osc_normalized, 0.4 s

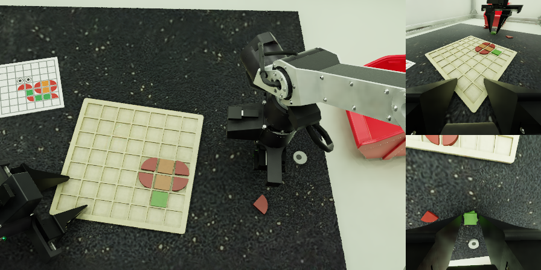R 301 -179 19, 0 0 -100, 99 -11 0, 36. L 238 132 14, 47 -66 -58, -83 -55 -5, 54. Camera 9 3 691, 44 -11 -89, -5 -99 10

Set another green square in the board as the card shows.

[0.000, 0.000, 0.000, 0.000, 0.000, -0.005, 0.63, 0.000, -0.002, -0.001, 0.000, 0.000, 0.000, -0.19]
